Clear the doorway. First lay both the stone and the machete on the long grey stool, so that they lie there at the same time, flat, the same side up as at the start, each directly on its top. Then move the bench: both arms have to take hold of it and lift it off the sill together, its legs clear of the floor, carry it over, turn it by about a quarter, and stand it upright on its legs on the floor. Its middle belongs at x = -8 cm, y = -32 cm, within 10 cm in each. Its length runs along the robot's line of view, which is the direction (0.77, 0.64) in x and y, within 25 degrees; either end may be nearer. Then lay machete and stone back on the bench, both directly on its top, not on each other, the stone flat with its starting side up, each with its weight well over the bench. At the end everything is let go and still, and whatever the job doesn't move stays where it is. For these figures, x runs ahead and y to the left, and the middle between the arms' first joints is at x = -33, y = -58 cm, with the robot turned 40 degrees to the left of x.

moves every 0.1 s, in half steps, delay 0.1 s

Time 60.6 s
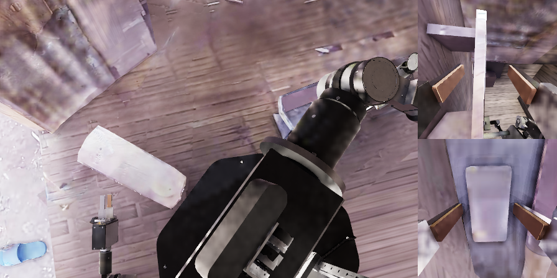C576 R652814373487599495465500594062e680711300 L412807276496487599495401487062e431779127

R500500500500500500460
R500500500500500500460
R500500500500500500460
hold
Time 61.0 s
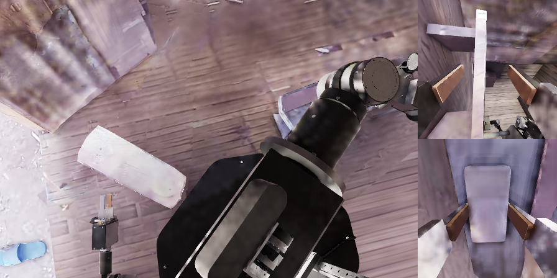C576 R652814373487599495464500593052e681710300 L412807276496487599495401487062e431779127

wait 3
R500486503
R499474506
R494454512
R486436518
R455446523500496503490
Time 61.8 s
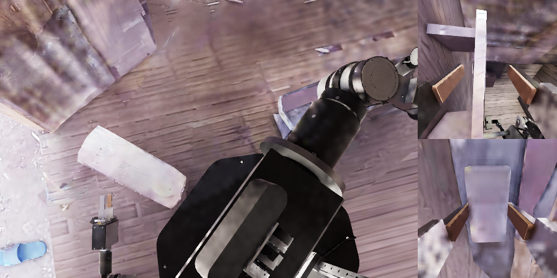C576 R651806375486599495465500594052e682707302 L412807276496487599495401487062e431779127

R427462526500494503490
R402476529499494506490
R385486532499494506490e515520588
R380488532499492506490e511524603
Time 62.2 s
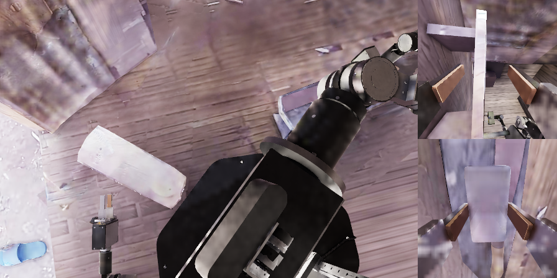C576 R633799380484598493462500592052e685708314 L412807276496487599495401487062e431779127

R379488531499490506490
R377486532500492507490
R379486534500492507490
R379488534499492506490
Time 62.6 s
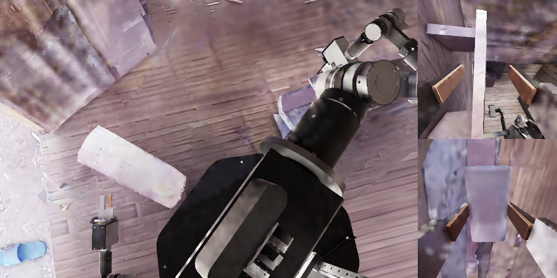C576 R606796387480598491457499590052e684716338 L412807276496487599495401487062e431779127

R377486532500492507490
R381486527500492507490e455516639
R385488522499492506490e446506640
R389488514501492504490
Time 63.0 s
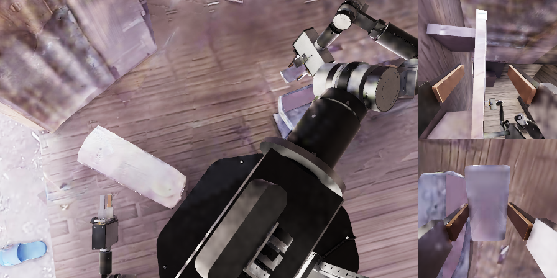C576 R580794392475596489453498588052e675723367 L412807276496487599495401487062e431779127

R389486507502492503490
R391488500502492503490
R392488494502492503490
R394486483502492503490
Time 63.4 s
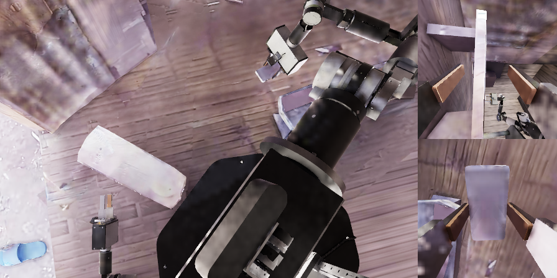C576 R557792392475596487448498585052e657732389 L412807276496487599495401487062e431779127

R392486477504492505490
R397490466502494503490
R401490458503494500490
R405490450503492500490
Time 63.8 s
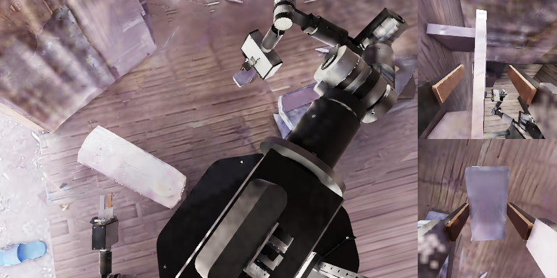C576 R538790387475596488444496583052e634751395 L412807276496487599495401487062e431779127

R407490444503492500490
R414492436504492499490
R417492429504492499490
R418494421503494498490
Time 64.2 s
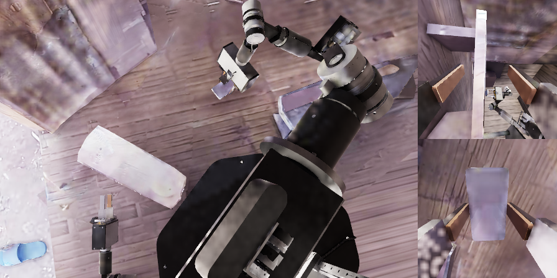C576 R516789373478597489439494579052e600764395 L412807276496487599495401487062e431779127

R420494417503494498490
R424494409505492496490
R427496402505492496490
R431496397505492496490
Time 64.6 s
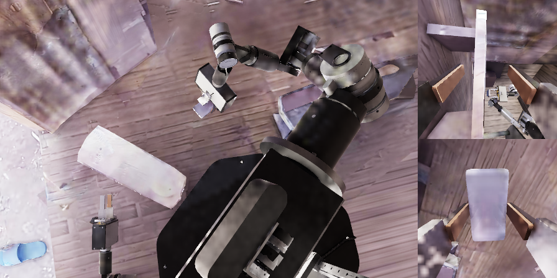C576 R500788354481598492435494576052e572769387 L412807276496487599495401487062e431779127

R433496393505492494490
R431496392505492494490
R433496393505492494490
R433496393505492494490
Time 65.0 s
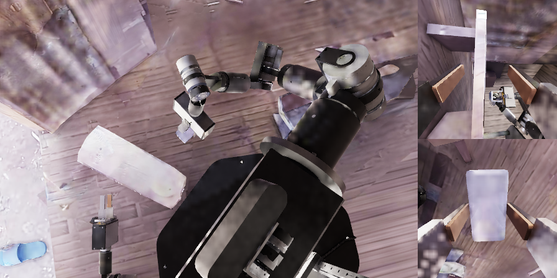C576 R485788331486599495431494572052e546768371 L412807276496487599495401487062e431779127

R434496392506494495490
R435496394506494495490
R435496394505492494490
R440500400504492495490
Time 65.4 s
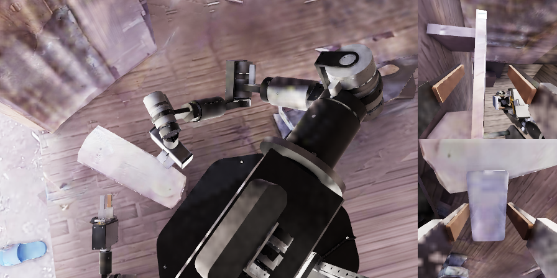C576 R470788308491600500427494568052e527763354 L412807276496487599495401487062e431779127

R443504408504494495490
R459516433504496495490e460470452
R476526456e478482474
R488538484502498499490
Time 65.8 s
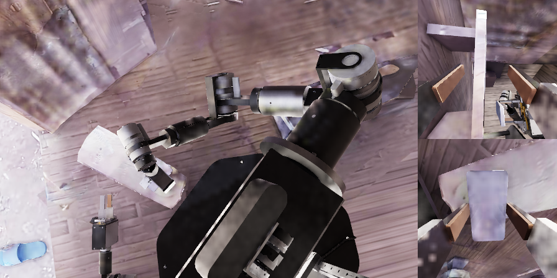C576 R459790290495600502425495566052e517757340 L412807276496487599495401487062e431779127

R498548501
R502538503
R502524503
R501512502
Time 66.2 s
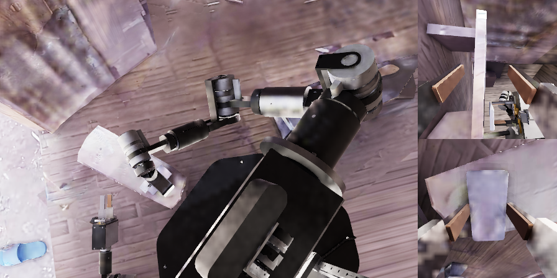C576 R459799290495600502424495565052e518758340 L412807276496487599495401487062e431779127

hold
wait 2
R500502500
R501504502
R501504502
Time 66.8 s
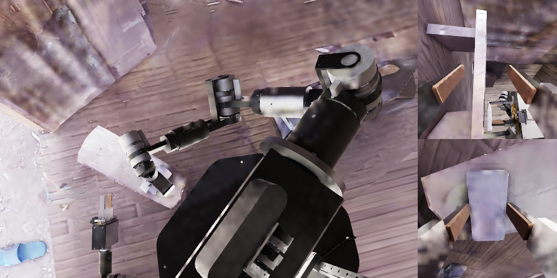C576 R459800290495600502424495565052e519759340 L412807276496487599495401487062e431779127

R500504500
R500504500
R500504500
R500506500
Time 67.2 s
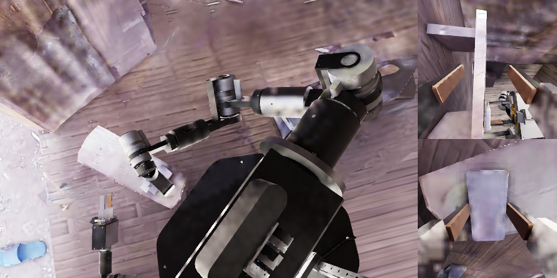C576 R459801290495600502424495565052e519759340 L412807276496487599495401487062e431779127

R501506502
R501504502
R500504500
R500504500
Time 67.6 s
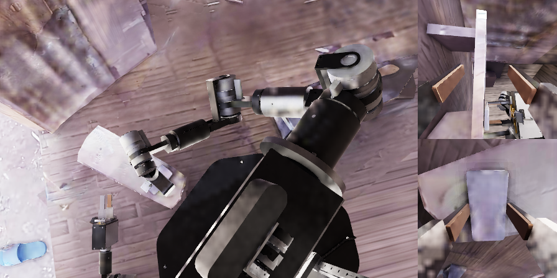C576 R459801290495600502424495565052e520759340 L412807276496487599495401487062e431779127

R500504500
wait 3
R500498500
R501496502
hold
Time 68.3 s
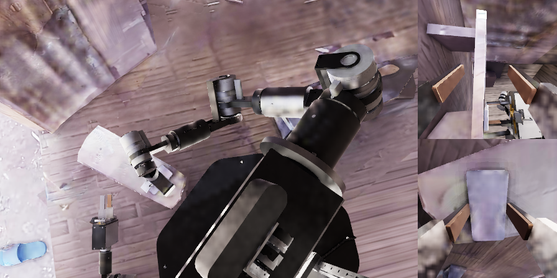C576 R459802290495600502424495565052e520760340 L412807276496487599495401487062e431779127

hold
hold
R500498500500500500518
R500496500500500500518
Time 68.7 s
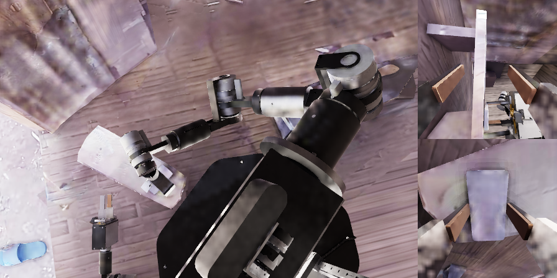C576 R459802290495600502424495565052e520760340 L412807276496487599495401487062e431779127

R500496500500500500510
hold
R499484498
R499468496
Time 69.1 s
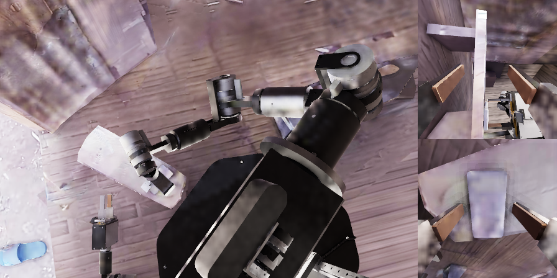C576 R459801290495600502424495565070e519759340 L412807276496487599495401487062e431779127

R503450500
R507436510498502504500
R526452543493504507500
R547474575491504509500
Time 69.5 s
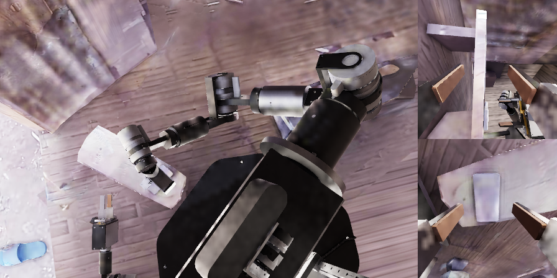C576 R461790292493600501425495566070e519758343 L412807276496487599495401487062e431779127

R558490594491506511500
R562498603489506513500
R565498606488506511500
R566498608488508511500
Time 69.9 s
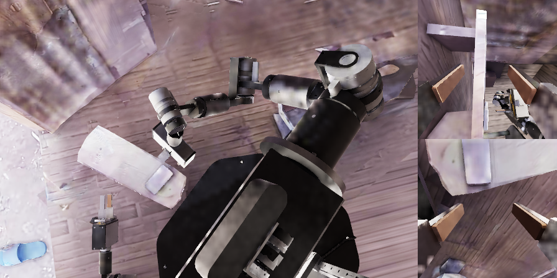C576 R474787313484599493428493569070e534765361 L412807276496487599495401487062e431779127

R567498607491508511500
R567498607491506511500
R566498608489506513500
R567498607489508513500
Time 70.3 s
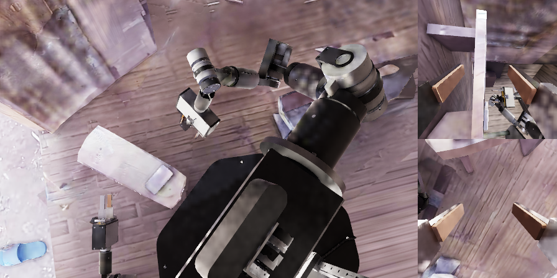C576 R488786336474596486431492572070e560770378 L412807276496487599495401487062e431779127

R571500604490508510500
R572500603490506510500
R573500598490506510500
R577502592490508510500
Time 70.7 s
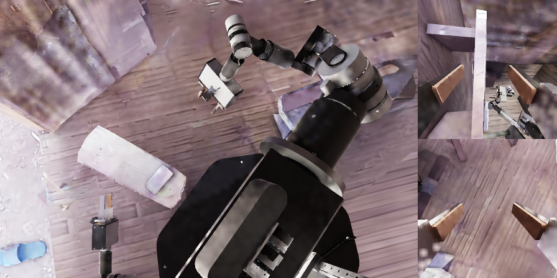C576 R501785356465592479435492576070e589769389 L412807276496487599495401487062e431779127

R579502586490508510500
R585502579491506509500
R588504574491506509500
R589506569491508509500
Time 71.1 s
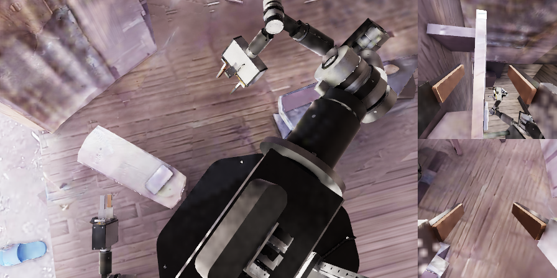C576 R519784377455585474440492579070e627758390 L412807276496487599495401487062e431779127

R593506561491508509500
R597506556490506507500
R598508547490506507500e599438443
R599508542491508509500
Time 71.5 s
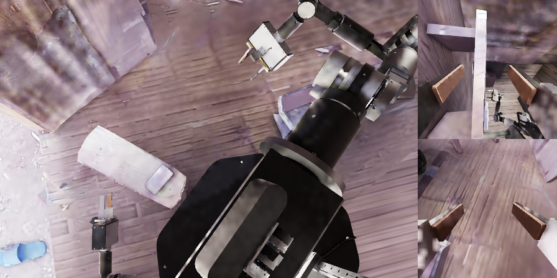C576 R539785390447579471444493583070e655743382 L412807276496487599495401487062e431779127

R605510535491508509500
R606510530490506507500
R608508523490506507500
R610508519491508509500
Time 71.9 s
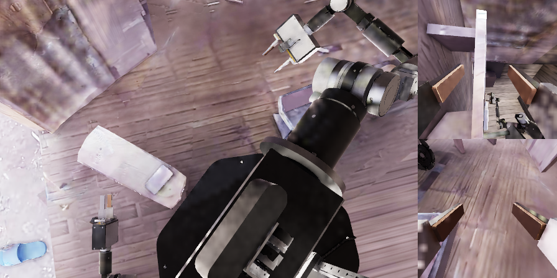C576 R558786398441574469448494585070e668735369 L412807276496487599495401487062e431779127

R611510511491508509495
R614510507493508510495
R617512502494508509500
R620512495493508507500
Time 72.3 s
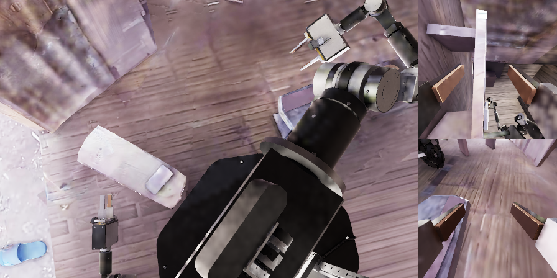C576 R586788401433567468453495588066e676731352 L412807276496487599495401487062e431779127

R622512491493508507500
R622512491493508507500
R622510491493508507500
R622510491494508509500
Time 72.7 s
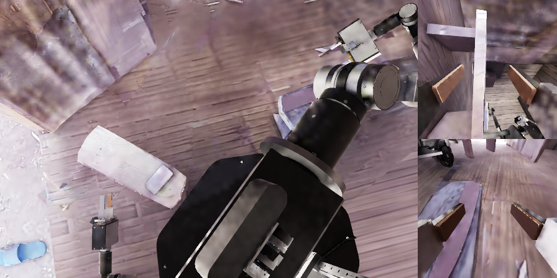C576 R614790399427561468458497591066e680727342 L412807276496487599495401487062e431779127

R622512491494508509495
R620512492493508507495
R619510493493506507500
R619510493494506509500
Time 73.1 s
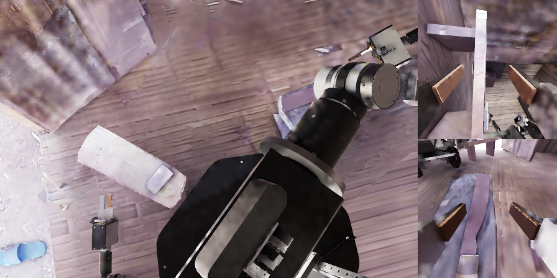C576 R641793397421554470463499593062e681725343 L412807276496487599495401487062e431779127

R584508496496506505500e492502543
R552504500497504502500
R524502500
hold
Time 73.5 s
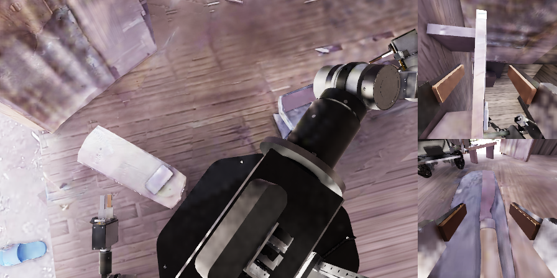C576 R657794395418550471466500594062e680724351 L412807276496487599495401487062e431779127

hold
hold
R496512498
R492524496
R489540495500500500495
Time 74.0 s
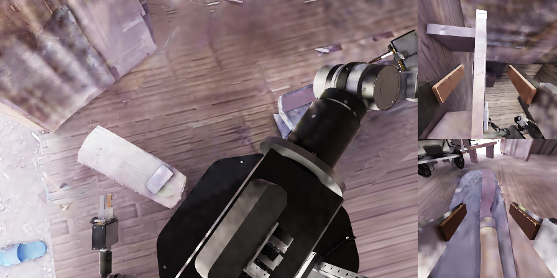C576 R657796395418550471466501594062e679725352 L412807276496487599495401487062e431779127

R485552493500498500495
R488546497
R492536499
R494528499
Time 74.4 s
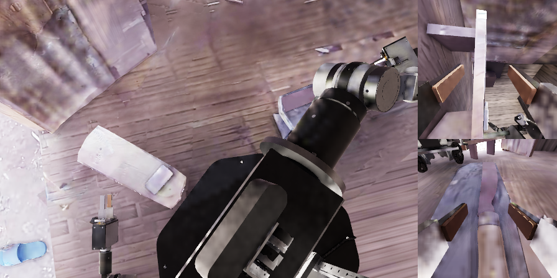C576 R655806394419550470466501594058e676730354 L412807276496487599495401487062e431779127

R498526501
R500518500
R498512501
R500506500501500502460
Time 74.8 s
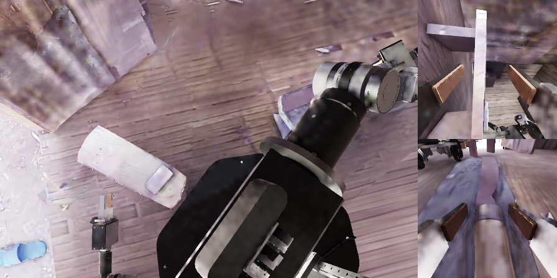C576 R655810394419550470466501594058e674733356 L412807276496487599495401487062e431779127

R500500500501500502460
R500500500500500500464
R498500501500500500464
R498500501500500500464
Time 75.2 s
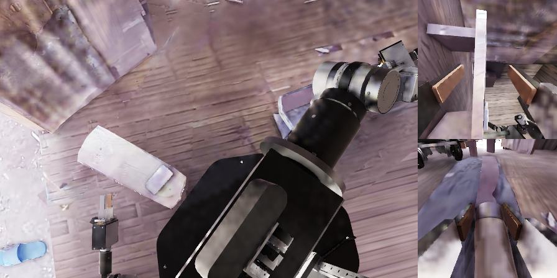C576 R655811394418550470466500594037e673734357 L412807276496487599495401487062e431779127

hold
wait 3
R497486500498500501490
R493474497498500504490
R488452494497500510490
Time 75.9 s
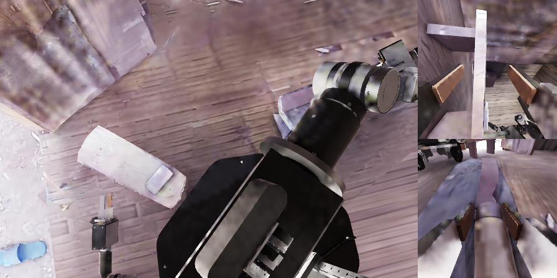C576 R654809394418549470466501594037e674733356 L412807276496487599495401487062e431779127

R483432493495500514490
R468434493497498512490
R454440494498498511490
R430452496499496508468
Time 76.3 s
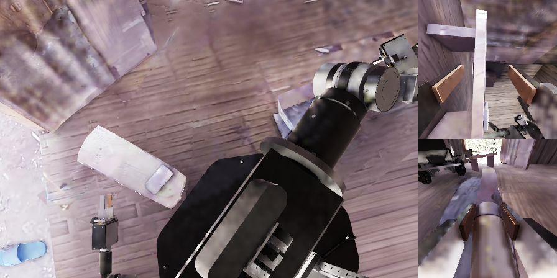C576 R648796393414540468465500594034e676731350 L412807276496487599495401487062e431779127

R410462498499494506468
R396470499501494502468
R386476499503492500490
R383474498501492502490
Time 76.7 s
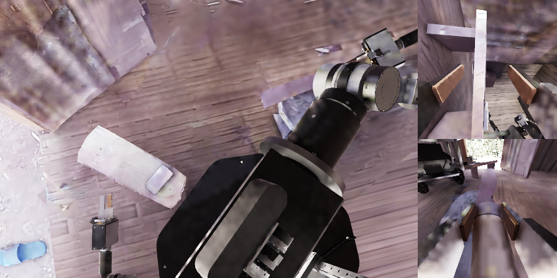C576 R627788393415538464461500592034e676735342 L412807276496487599495401487062e431779127

R382474501501492502490
R382476501502490503490e469546505
R382476501502492503490e465548513
R381474502503494500490
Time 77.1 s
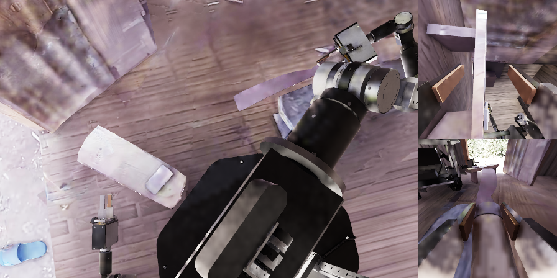C576 R604783393416537460456499590034e672741341 L412807276496487599495401487062e431779127

R382474501503492500490
R383476498502492503490
R383478496501492502490
R385480492503494500490
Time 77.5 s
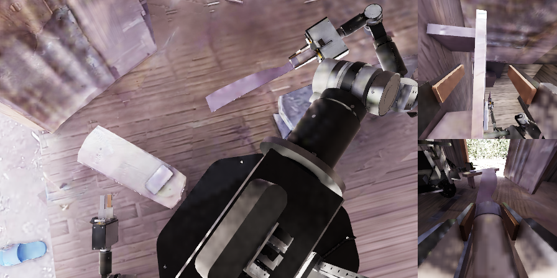C576 R574778393418537456451498587034e663751348 L412807276496487599495401487062e431779127

R387480488504494502490
R389482484
R390484481e441544528
R392486474503498500490e439544522
